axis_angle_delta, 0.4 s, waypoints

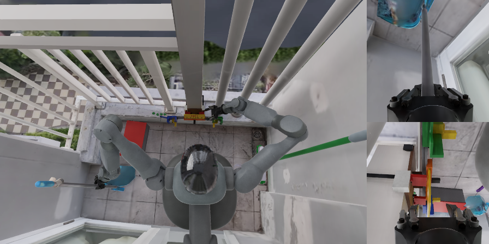R 432 -28 417, -1 71 -71, -100 -4 -2, 56. L -77 666 445, -35 61 -72, -89 -46 5, 23. Camera -11 6 1834, 26 7 -96, 4 -100 -7

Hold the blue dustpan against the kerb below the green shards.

right position: -3.5 14.4 5.4; rotation: 0.59 -0.25 0.77 8.9; gripper: 6.2
left position: -0.1 0.1 9.4; rotation: 0.97 0.03 0.23 0.3; gripper: 0.0
